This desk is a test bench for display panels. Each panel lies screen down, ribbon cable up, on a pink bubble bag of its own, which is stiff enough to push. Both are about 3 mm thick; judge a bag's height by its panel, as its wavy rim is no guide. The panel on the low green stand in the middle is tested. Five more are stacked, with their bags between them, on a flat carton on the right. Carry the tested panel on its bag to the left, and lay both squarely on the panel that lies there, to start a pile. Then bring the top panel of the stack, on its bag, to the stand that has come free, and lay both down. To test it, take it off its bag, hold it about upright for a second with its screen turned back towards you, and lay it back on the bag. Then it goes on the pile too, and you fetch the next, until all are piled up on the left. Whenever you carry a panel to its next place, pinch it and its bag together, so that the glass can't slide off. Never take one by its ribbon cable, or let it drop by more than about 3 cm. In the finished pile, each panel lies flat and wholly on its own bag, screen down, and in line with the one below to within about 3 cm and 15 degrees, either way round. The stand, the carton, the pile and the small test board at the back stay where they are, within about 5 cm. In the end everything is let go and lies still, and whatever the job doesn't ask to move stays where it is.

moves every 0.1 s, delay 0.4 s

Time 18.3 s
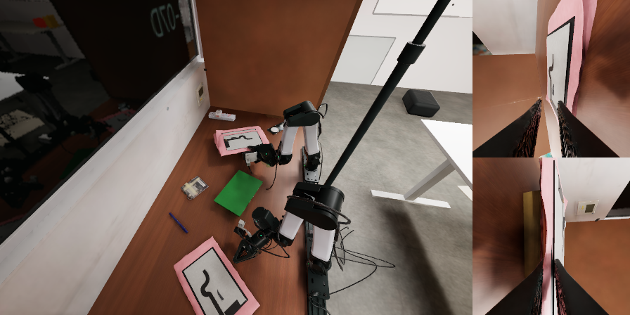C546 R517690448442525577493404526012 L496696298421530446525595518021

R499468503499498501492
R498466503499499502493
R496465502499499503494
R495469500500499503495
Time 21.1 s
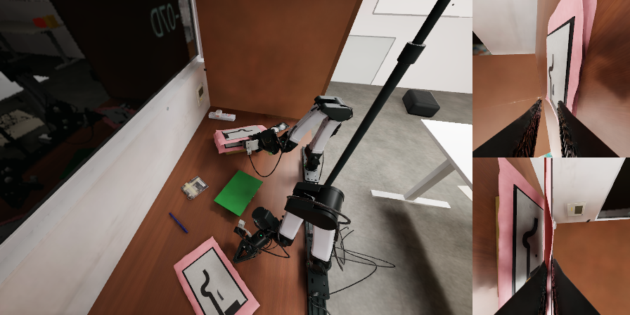C546 R517670450441526576493404527005 L496696298421530446525595518021

R497495408493474501496
R506499409492475501496
R512502409492475500496
R518509419492478500496
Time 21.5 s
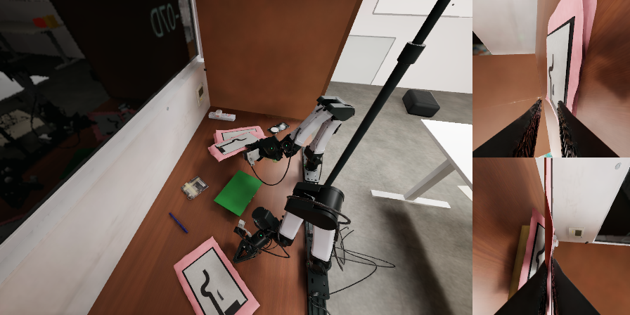C546 R511669425425531558480405524005 L496696298421530446525595518021

R520516430493480499496
R516528453496487498496
R512534471497492498496
R508534489499496497496
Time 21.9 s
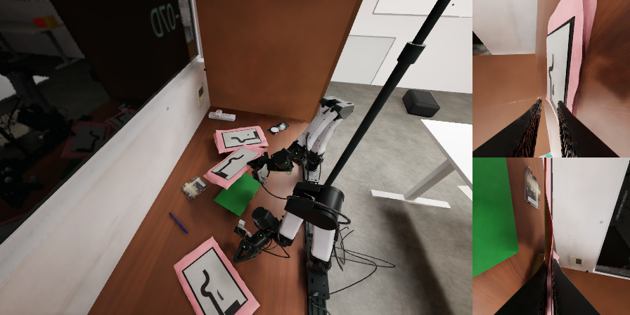C546 R513668394411534530472406521005 L496696298421530446525595518021

R509533500501498496496
R509528504502499495496
R508523503502499495496
R508520503502499496496
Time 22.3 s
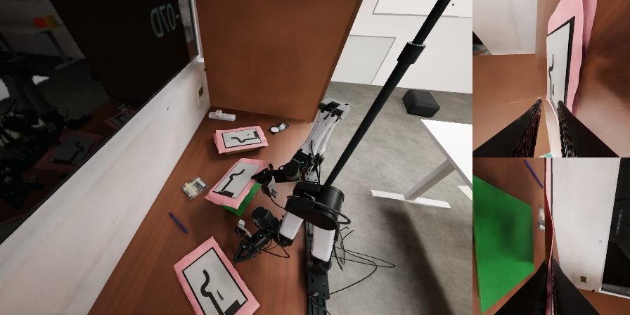C546 R516671377407532514471407523005 L496696298421530446525595518021

R508519503502499496496
R508519503502499496496
R508519503502499496496
R506515502502499497496
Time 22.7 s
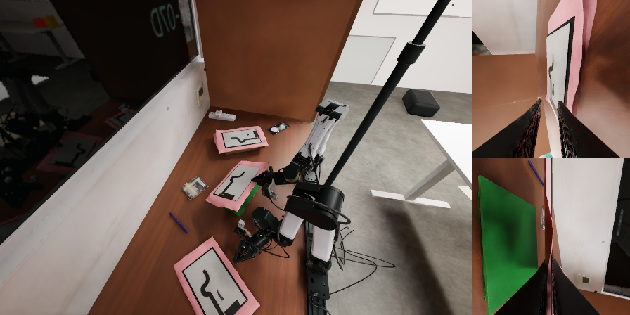C546 R516674376407533514471407523005 L496696298421530446525595518021

R503508501
R501503499
hold
hold
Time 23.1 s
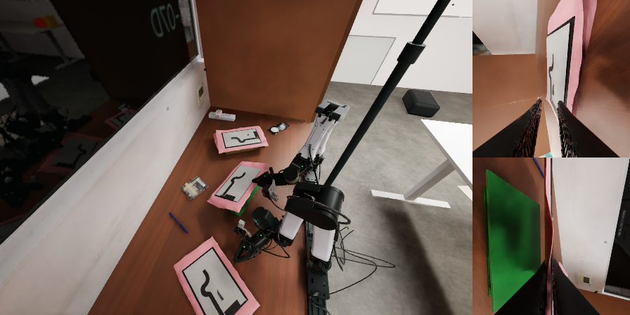C546 R518678377407535514469408522005 L496696298421530446525595518021

hold
hold
hold
hold
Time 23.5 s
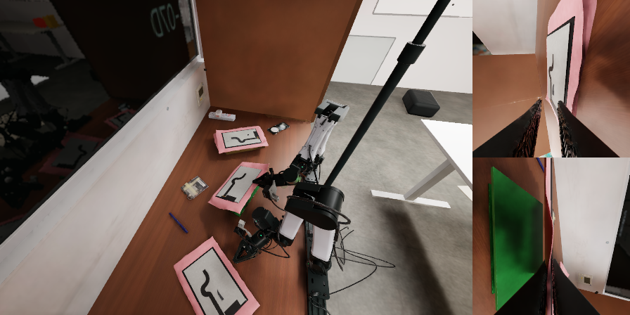C546 R518679377407535514468408521005 L496696298421530446525595518021

R501504500
R501507500
R503513500500500499519
R503517500500500499519
R506522498500500499513
R508527498
R509531499
R508532501502502499500
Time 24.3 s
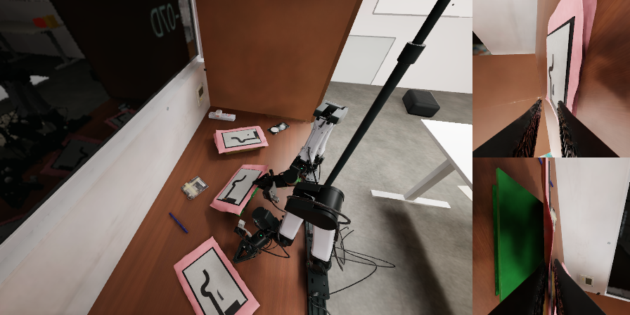C546 R518681377407535513468408522016 L496696298421530446525595518021

R507526503502502499500 L500500501
R505519505503502499500 L499499501
R507511503 L493496511501504496500
R510508500 L487493521501508493500
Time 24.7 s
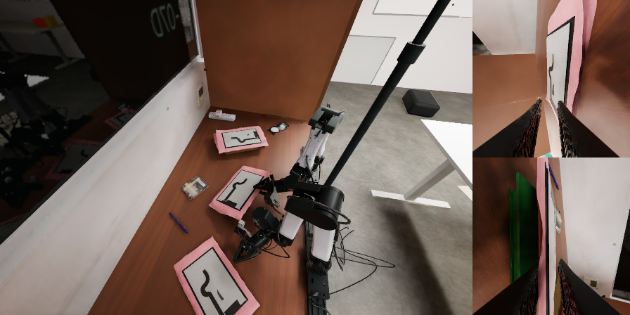C546 R520689374407535511468408523023 L496696298421530446525595518021

R516507495501502499500 L470481547506516490500
R521509493500502498500 L457472571511523487500
R522506491496503495500 L455470589514529482500
R520501489492504493500 L458471598516532479500
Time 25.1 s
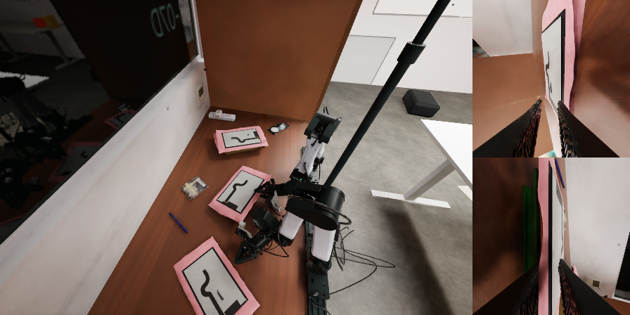C546 R522695373407535511468408522023 L497697298423534445532594514021

R511490488487505495500 L468477603516534476478
R503482485483505499500 L475482605516535475478
R502476493486503500477 L487493605515536472495
R505473500491501499477 L497499603514536470500
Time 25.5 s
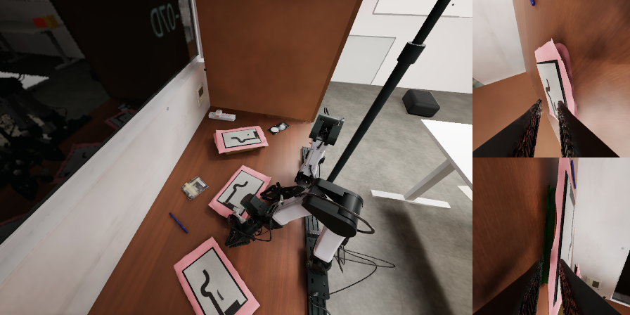C546 R531701372411543513459410514023 L488693315425553461555583507021

R504469510493502498495 L506501602514536470500
R502470517495502497500 L511502601514536471500
R498480535496505492500 L519505597514536470500
R495491552497508487500 L524508594514536470500
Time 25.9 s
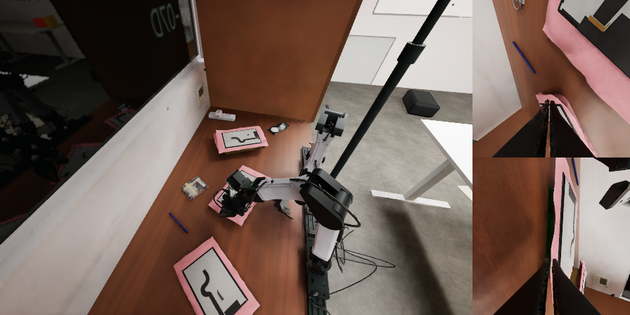C546 R534696371412547513457413524003 L480689344437577490578563494000

R500509561499508483500 L526509582514533472500
R505521559499506481500 L527507572514530475500
R509525542501502483500 L522502552512522482500
R511523526501499487500 L516497538511515489500
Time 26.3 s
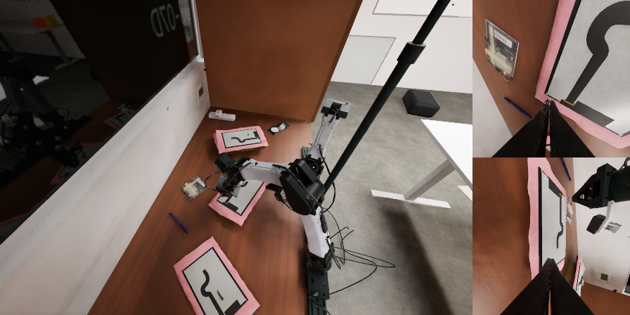C546 R534687379415550515456416531000 L482692371467594511589535470000

R509516510500497491500 L512493524509510494500
R506510505500497494500 L508492517507506496500
R503504502500498496500 L507493513505505496500
R503503502500498497500 L506493511504504497500
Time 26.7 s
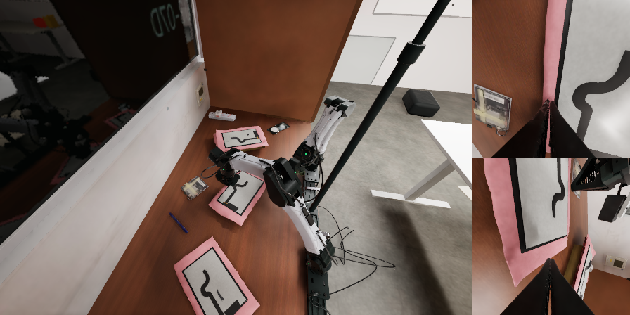C546 R534690398425562524449423538000 L488697389494597523585517451000

R503503502501499497500 L506495511504503497500
R503503503501499497500 L506495510504503497500
R503503503 L505496508503502498500
R502502502 L504497506502502499500
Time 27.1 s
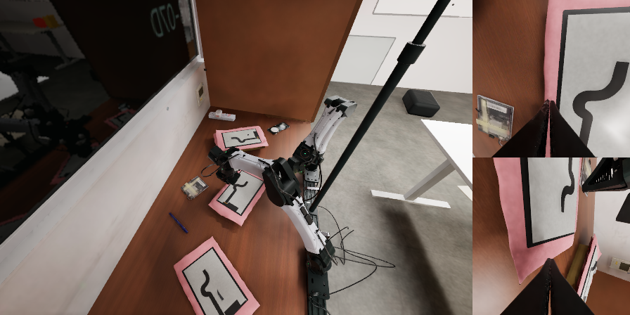C546 R535693399427565522445425537000 L489697391497596527583517448000

R501501501 L502499503
hold
hold
hold
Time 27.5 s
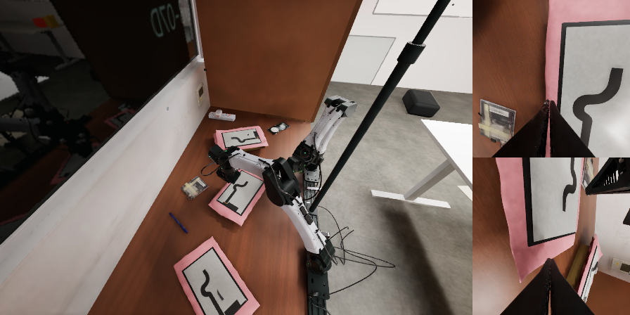C546 R535693399428566522443426537000 L490696393500596529583517446000

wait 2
R500502500 L499501499
R499503500 L499502499
R497510501 L499506499
R495516501500501500500 L499511498
R496520503 L499514498
R497519503 L499517498499501499500
R499512501 L500516496
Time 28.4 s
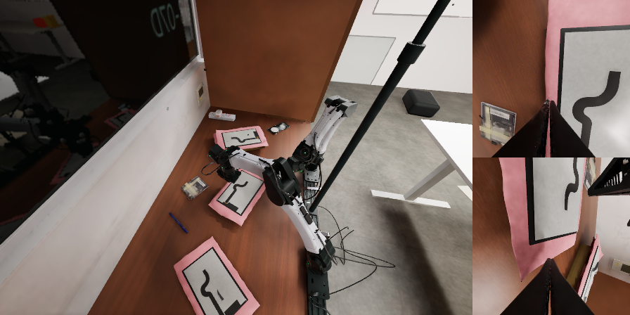C546 R536693400429567522442427536000 L490695394500595530582517446000

R500508500 L501515496
R500505500 L500509497
R500504499 L500506497
R501504499 L500506497
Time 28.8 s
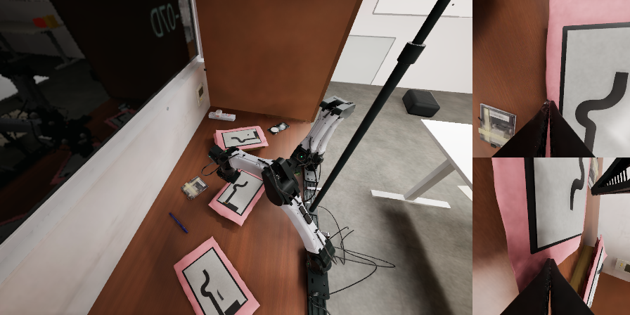C546 R534698400429566523444426537000 L490698395500595530582517445000

R501504499 L500506497
R501504500 L500506497
R501504500 L500506497
R501504500 L501506496
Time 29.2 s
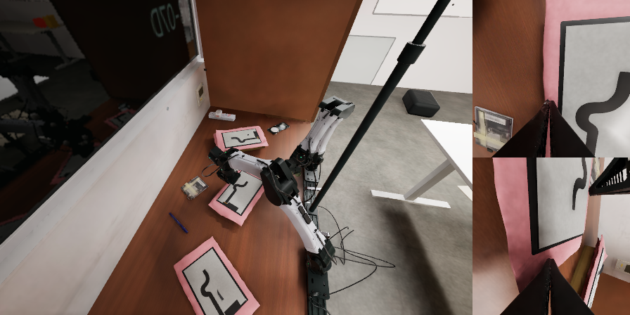C546 R533699400429566523444426537000 L490699395501596529582516444000

R501504500 L502505496
R501503500 L502505497
R501503500 L503504497
R501503500 L503504497
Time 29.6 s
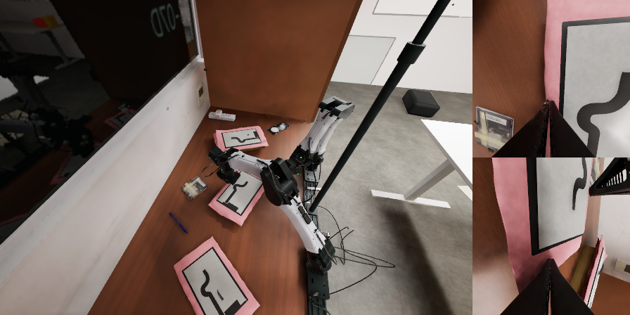C546 R533699400428566523444426537000 L490699395501595530581517445000

R501503500 L503504497
R501503500 L503504497
R501503500 L503503497
R501503500 L503503497
R501503500 L503502497
R501503500 L503502497
R501503500 L503502497
R501503500 L503502497
R501503500 L504502496
R501503500 L505502495
R501503500 L511503491
R501503500 L517502487
R501503500 L523502482
R501503500 L527502478497500497500
R501503500 L529503478496500497500
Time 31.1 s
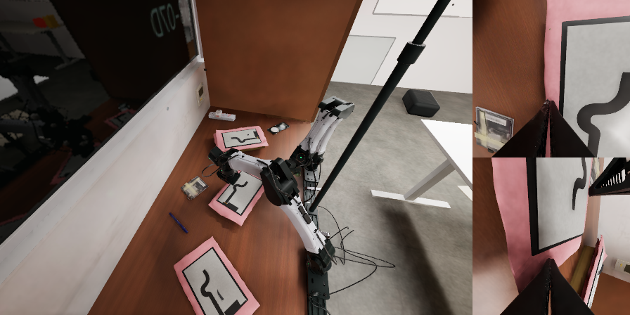C546 R533699400428566523444426537000 L490700395500595531581518445000

R501503500 L530503478495500497500
R501503500 L525503483495500497500
R501503500 L520503487496500497500
R501503500 L515502490496499498500
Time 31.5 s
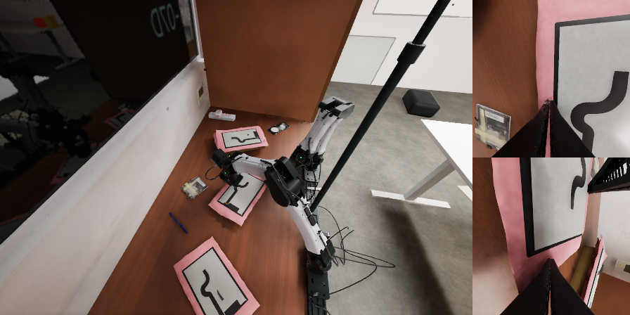C546 R533699400428566523444426537000 L493699392498594534581521445000

R501503500 L514502491496499497500
R502503500 L514502492496499497500
R501503500 L513502492496499497500
R501503500 L513502492496499497500
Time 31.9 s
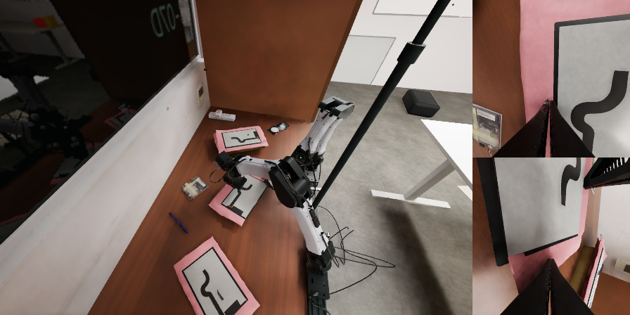C546 R533699400428566523444426537000 L497699389498594534581521445000

R501503500 L513501493496499497500
R502503500 L513501493496499497500
R501503500 L512501493496499497500
R501503500 L512501493496499497500
R501503500 L511502493496499498500
R501503500 L511501494496500498500
R501503500 L511501494496500498500
R502503500 L510501494497500498500
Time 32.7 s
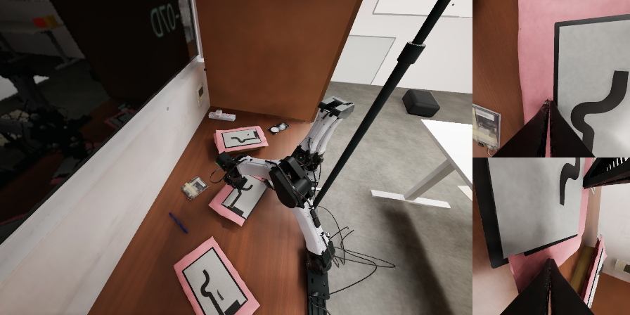C546 R533699400428566523444426537000 L497699388499594533581521445000

R501503500 L510501494497500498500
R501503500 L511501494497500498500
R501503500 L512501493497500498500
R501503500 L513501492497500498500
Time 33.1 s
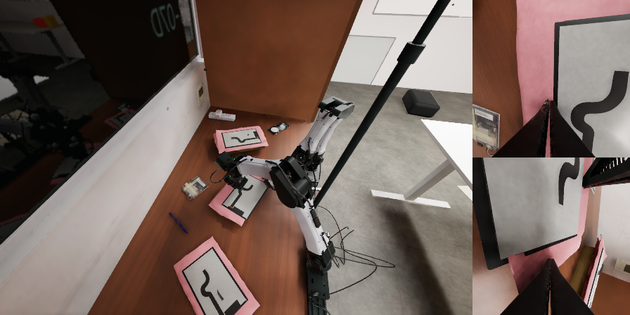C546 R533699400428566523444426537000 L498699388499594533581520445000

R502503500 L512502493497500498500
R502503500 L510502494497499498500
R501503500 L509501495498499498500
R501499500 L504501498
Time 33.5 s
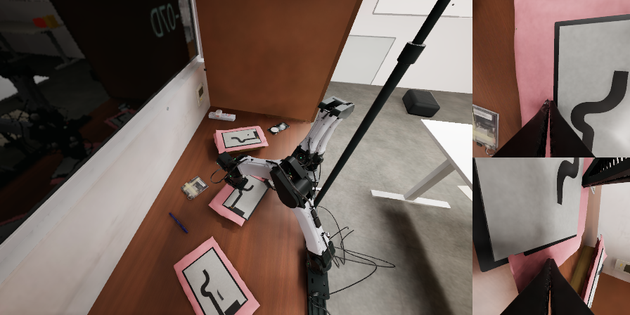C546 R533699400428566523444426537000 L498699387499595532581520445000

R501495500 L500501502
R502487502 L493501507
R502479502 L485501512
R502478510498502503500 L481498515
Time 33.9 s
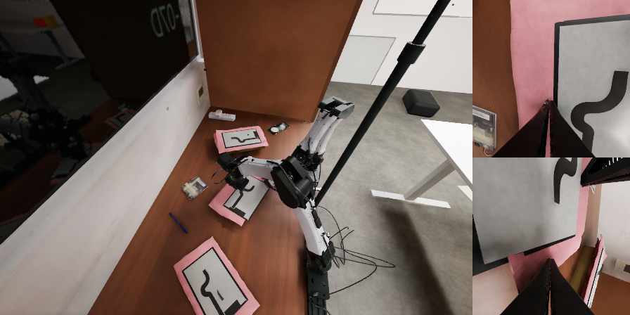C546 R533699400428566523444426537000 L499699387499595532581519445000

R500477516497503506500 L478495517
R496476534501507508500 L482484513503499505500
R495480549506510508500 L488474507503499506500
R486477560511514510540 L499464497506498512500
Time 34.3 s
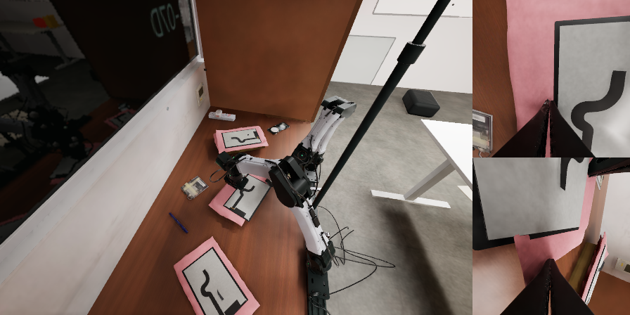C546 R536698403432569525440428535000 L499699387503596528582514444000

R478473563514517511540 L507454491509497519500
R477474568517519511522 L520449481512496525500
R480478571519521509500 L525448478514496529500
R488483573519522507500 L528460473513494529500
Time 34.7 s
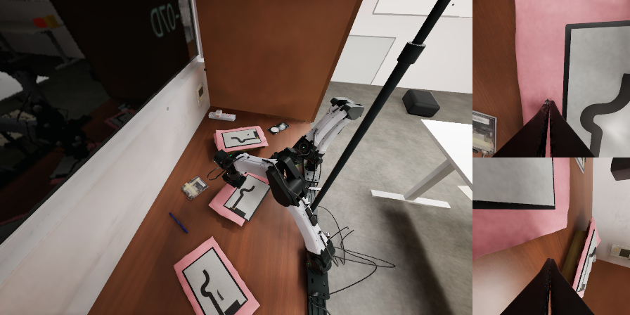C546 R534691415429562533452423542009 L497699389503596528582514444000

R494487573518522505500 L528472469512493528500
R500491561515518504500 L527484468511492528500
R503494548512515502500 L527490467511491528500
R503496528508509500500 L526496466511490528534
